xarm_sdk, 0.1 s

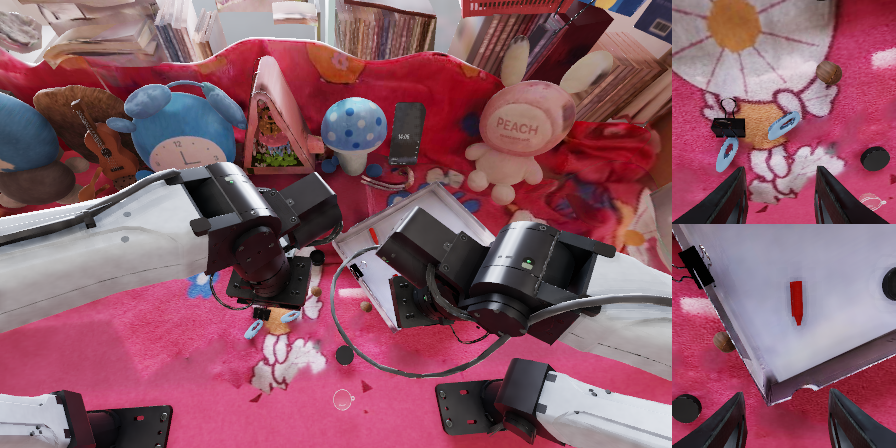R 151 -170 95, 22 4 -97, 9 -100 -2, 49. L 170 34 94, -2 -5 -100, -20 -98 5, 41. Camera 35 -26 547, 50 -7 -86, -7 -100 4
right.set_servo_cartesian([151.3, -170.4, 94.8, -178.6, -12.9, 4.7])
right.set_gripper_position(423)
left.set_servo_cartesian([170.4, 33.9, 93.5, 176.9, 0.4, -11.3])
left.set_gripper_position(351)

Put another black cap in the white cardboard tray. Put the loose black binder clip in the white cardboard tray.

right.set_servo_cartesian([131.1, -143.4, 101.1, -179.4, -16.1, 6.0])
right.set_gripper_position(487)
left.set_servo_cartesian([173.2, 69.8, 84.0, 179.1, 0.4, -14.3])
left.set_gripper_position(358)
